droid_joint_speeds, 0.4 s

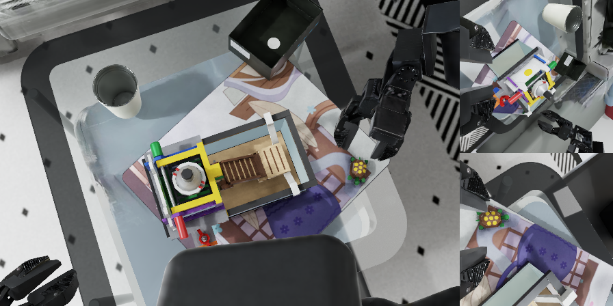R joints -57 -63 92 -81 6 -38 62, 273 -300 99, -37 27 -89, 62 79 -1, 46. L joints 112 66 66 -130 71 2 -35, 225 261 265, 35 -77 -53, -62 -61 49, 29. Camera 130 16 1174, 20 -7 -98, -33 -94 0

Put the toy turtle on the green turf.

[0.02, 0.19, 0.02, 0.42, 0.11, -0.39, -0.08, 0.44, 0.00, 0.00, 0.00, 0.00, 0.00, 0.00, 0.00, 0.65]
